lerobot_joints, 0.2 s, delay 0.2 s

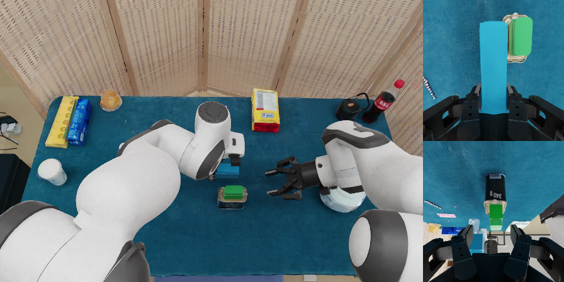R joints -7 2 -4 -147 60 113 -13, 394 -153 167, -4 82 -57, -100 -5 -1, 54. L joints -10 -3 -17 -142 -1 140 18, 423 38 179, 1 -1 -100, -100 -3 -1, 29. Camera 7 41 1109, 49 0 -87, 4 -100 2
{"right_j1.pos": -6.8, "right_j2.pos": 2.0, "right_j3.pos": -4.3, "right_j4.pos": -147.3, "right_j5.pos": 60.2, "right_j6.pos": 113.0, "right_j7.pos": -13.0, "right_grip.pos": 63, "left_j1.pos": -9.5, "left_j2.pos": -2.7, "left_j3.pos": -16.8, "left_j4.pos": -141.5, "left_j5.pos": -1.3, "left_j6.pos": 139.6, "left_j7.pos": 17.6, "left_grip.pos": 34}

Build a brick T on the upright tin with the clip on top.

{"right_j1.pos": -6.9, "right_j2.pos": 0.9, "right_j3.pos": -4.4, "right_j4.pos": -147.6, "right_j5.pos": 59.0, "right_j6.pos": 112.2, "right_j7.pos": -11.6, "right_grip.pos": 63, "left_j1.pos": -10.3, "left_j2.pos": 0.1, "left_j3.pos": -17.7, "left_j4.pos": -138.5, "left_j5.pos": -0.3, "left_j6.pos": 138.9, "left_j7.pos": 15.1, "left_grip.pos": 0}
